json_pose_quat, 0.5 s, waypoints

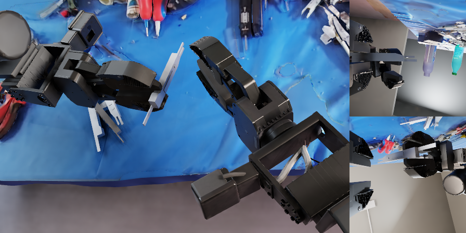R 474 29 178, 70 71 -5, 20 -12 97, 25. L 435 103 157, -15 -99 -1, 17 -3 99, 16. Camera 157 -195 708, 36 40 -84, 16 -92 -36
{"right": {"position": [0.474, 0.029, 0.178], "rotation": [0.186, 0.352, 0.635, 0.662], "gripper": 0.025}, "left": {"position": [0.435, 0.103, 0.157], "rotation": [0.695, 0.710, 0.006, -0.113], "gripper": 0.016}}

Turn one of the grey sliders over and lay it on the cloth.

{"right": {"position": [0.442, 0.062, 0.153], "rotation": [0.173, 0.287, 0.677, 0.656]}, "left": {"gripper": 0.000}}
